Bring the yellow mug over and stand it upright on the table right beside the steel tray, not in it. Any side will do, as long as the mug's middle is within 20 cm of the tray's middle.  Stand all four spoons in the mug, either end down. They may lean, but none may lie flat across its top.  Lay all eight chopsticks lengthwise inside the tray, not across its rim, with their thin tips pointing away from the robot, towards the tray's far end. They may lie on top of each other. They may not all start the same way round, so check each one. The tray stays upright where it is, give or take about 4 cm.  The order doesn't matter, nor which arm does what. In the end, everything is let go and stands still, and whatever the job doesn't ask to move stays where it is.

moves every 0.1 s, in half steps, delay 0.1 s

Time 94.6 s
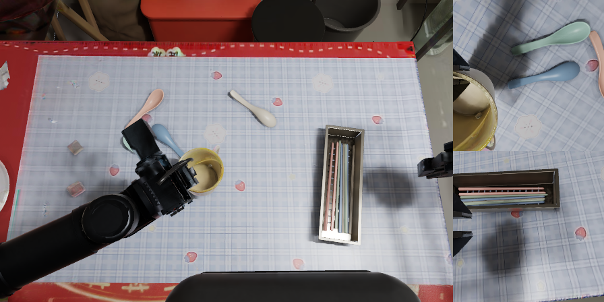C573 R605684296474597503595526485015e635612228 L485700295507597524589482543010e408639238

L630506498506544496491
L632506500508544496491
L630508498506544498491
L620514499506538498491
L606520501508534498491
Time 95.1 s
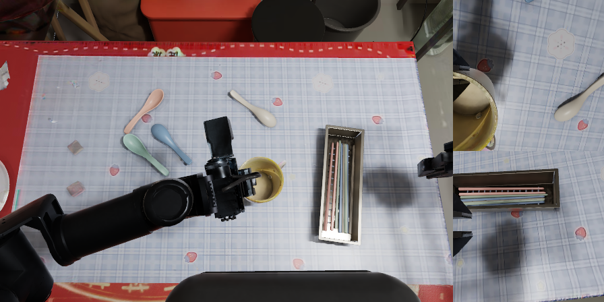C573 R605684296474597503595526485015e635612228 L514702295518595524597479510010e423645249

L576534499506526498491
L552542499504518500491
L520544499502508502491
L508538498
L500526498
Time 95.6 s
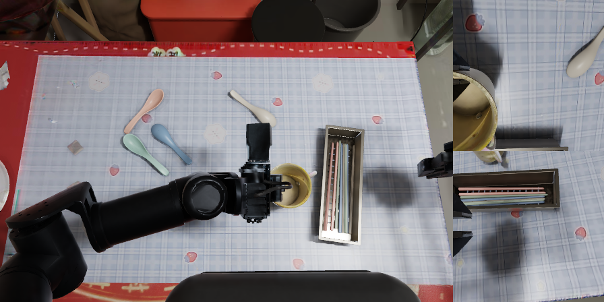C573 R605684296474597503595526485015e635612228 L528710295524594525597478493010e435646254

L502514494
L504506496500500500531
L504504496500500500531
L502504496500502500526
L502504496500502500509
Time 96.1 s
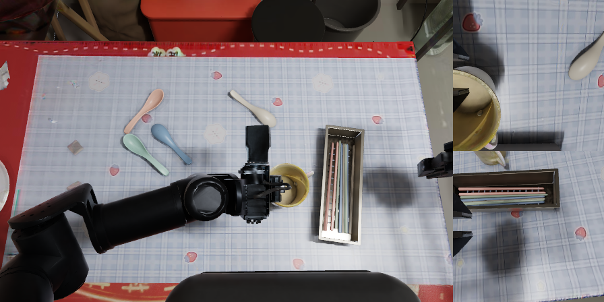C573 R605684296474597503595526485015e635612228 L528712295523594525597478493035e435646254

L500504496
L500502498
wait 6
L500490498
L498482498
L494460496498498500500
